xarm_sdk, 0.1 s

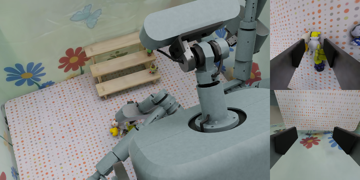R 400 -407 250, -3 -2 -100, 100 5 -4, 88. L 381 62 48, 26 31 -91, -3 -94 -33, 44. Camera -35 187 1004, 48 -20 -85, -37 -93 0
right.set_servo_cartesian([400.0, -407.1, 250.3, -178.0, 0.9, 93.1])
right.set_gripper_position(845)
left.set_servo_cartesian([380.7, 61.7, 48.2, -160.0, -13.9, -6.6])
left.set_gripper_position(426)

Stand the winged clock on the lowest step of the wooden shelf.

right.set_servo_cartesian([400.0, -407.1, 250.3, -178.0, 0.8, 93.2])
left.set_servo_cartesian([381.8, 62.9, 45.0, -159.9, -13.8, -6.7])
left.set_gripper_position(424)
